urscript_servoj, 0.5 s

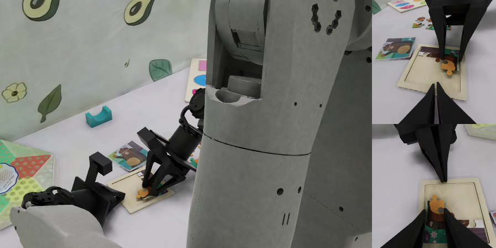R joints 7 -7 31 100 33 -28 62, 361 140 22, 4 74 -68, 99 -12 -7, 28. L joints -16 25 1 -94 -3 -8 77, 382 206 17, 12 -89 -45, -99 -13 -1, 3. Camera -329 611 823, 61 -51 -61, -64 -77 0
servoj([0.1278, -0.1155, 0.5371, 1.7444, 0.5724, -0.4885, 1.0810]) # right
rq_move(177) # right
servoj([-0.2772, 0.4325, 0.0132, -1.6341, -0.0438, -0.1474, 1.3482]) # left
rq_move(245) # left

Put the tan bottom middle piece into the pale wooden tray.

servoj([0.1251, -0.1135, 0.5411, 1.7367, 0.5713, -0.4871, 1.0849]) # right
rq_move(138) # right
rq_move(244) # left
